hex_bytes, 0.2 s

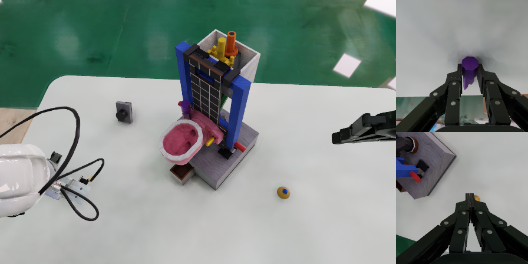R 262 428 220, -36 89 27, 93 37 -1, 0. L -433 632 225, -45 84 30, -42 11 -90, 20. Camera 651, -3 87 49, 100 3 0

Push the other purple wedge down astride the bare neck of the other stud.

800800800800800800FFF7FF7FC80480E811801EDB
